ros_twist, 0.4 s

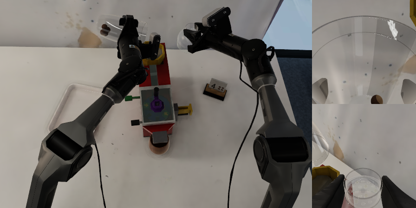R 579 -130 322, 71 63 -30, 66 -75 -1, 40. L 598 86 290, 94 21 -27, -30 14 -94, 85. Camera -5 -18 854, 50 0 -86, 2 -100 1

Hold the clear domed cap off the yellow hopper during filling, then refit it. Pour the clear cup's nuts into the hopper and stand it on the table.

right_twist: {linear: {x: 0.000, y: 0.000, z: 0.000}, angular: {x: 0.00, y: 0.00, z: 0.00}}
right_gripper: {position: 0.033}
left_twist: {linear: {x: -0.005, y: -0.019, z: 0.017}, angular: {x: 0.31, y: -0.09, z: 0.00}}
left_gripper: {position: 0.070}
